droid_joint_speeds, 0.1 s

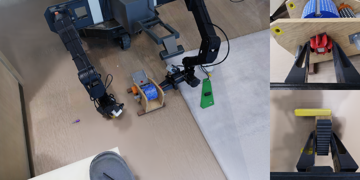R joints 10 104 -46 -50 -4 -25, 275 -264 26, 14 8 -99, 45 -90 -1, 23. L joints -17 124 -68 -58 -63 95, 279 47 98, 6 -99 -15, -89 1 -45, 33. Camera 806 -337 1129, -47 20 -86, 39 92 0

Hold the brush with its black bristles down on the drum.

[-0.01, 0.06, -0.03, -0.02, 0.01, 0.00, 0.88, 0.00, 0.00, 0.00, 0.00, 0.00, 0.00, 0.76]
